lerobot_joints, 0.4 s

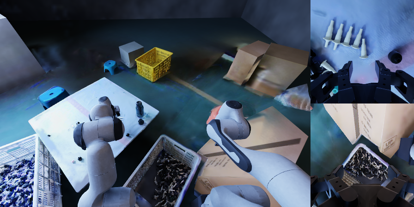R joints 1 -42 1 -154 -1 112 44, 326 -299 311, 0 -3 -100, -100 -5 0, 85. L joints 3 34 11 -107 -12 141 45, 625 454 67, 3 -2 -100, -93 -37 -2, 44. Camera -89 80 1114, 67 -1 -74, -2 -100 -1
{"right_j1.pos": 0.8, "right_j2.pos": -41.6, "right_j3.pos": 0.9, "right_j4.pos": -153.8, "right_j5.pos": -0.9, "right_j6.pos": 112.1, "right_j7.pos": 44.2, "right_grip.pos": 100, "left_j1.pos": 3.0, "left_j2.pos": 33.6, "left_j3.pos": 11.2, "left_j4.pos": -107.1, "left_j5.pos": -11.9, "left_j6.pos": 141.0, "left_j7.pos": 44.8, "left_grip.pos": 52}

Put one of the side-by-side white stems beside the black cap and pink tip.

{"right_j1.pos": 0.8, "right_j2.pos": -41.6, "right_j3.pos": 0.9, "right_j4.pos": -153.8, "right_j5.pos": -0.9, "right_j6.pos": 112.1, "right_j7.pos": 44.2, "right_grip.pos": 100, "left_j1.pos": 2.7, "left_j2.pos": 35.1, "left_j3.pos": 11.8, "left_j4.pos": -104.7, "left_j5.pos": -9.9, "left_j6.pos": 138.4, "left_j7.pos": 43.6, "left_grip.pos": 52}
